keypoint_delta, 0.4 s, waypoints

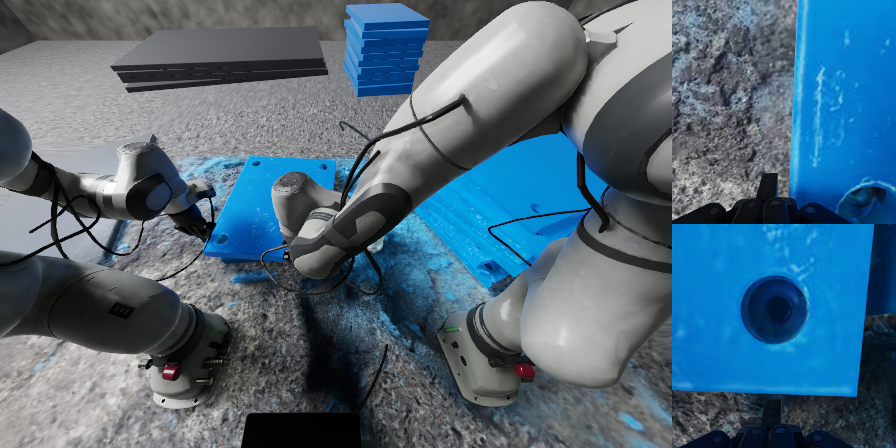R -89 632 296, 0 100 -2, 100 0 -4, 0. L -448 635 401, -1 100 -5, 100 1 -4, 0. Camera 721, 0 81 59, 100 0 0

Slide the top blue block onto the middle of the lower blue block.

R506500509504501501495501502 L493500499502500502502500501
